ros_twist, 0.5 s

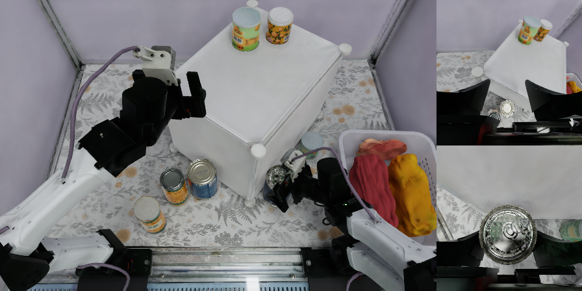R 209 -147 68, 53 72 -46, 80 -60 -2, 86. L 306 97 367, 93 -27 -25, -22 -96 18, 86. Camera -178 4 945, 51 2 -86, 1 -100 -2

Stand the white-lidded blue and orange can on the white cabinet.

right_twist: {linear: {x: -0.006, y: -0.005, z: -0.003}, angular: {x: -0.01, y: 0.02, z: 0.00}}
right_gripper: {position: 0.045}
left_twist: {linear: {x: -0.195, y: 0.102, z: -0.126}, angular: {x: 0.07, y: 0.16, z: 0.28}}
left_gripper: {position: 0.086}
